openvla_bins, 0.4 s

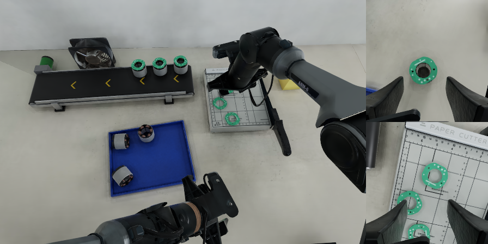R 141 -93 659, -5 29 95, 96 -25 12, 53. L 79 202 526, 52 18 83, 40 81 -43, 57. Camera 589, 0 -46 -89

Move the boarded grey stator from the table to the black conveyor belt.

130 114 136 130 127 125 136 128 128 128 128 128 128 148
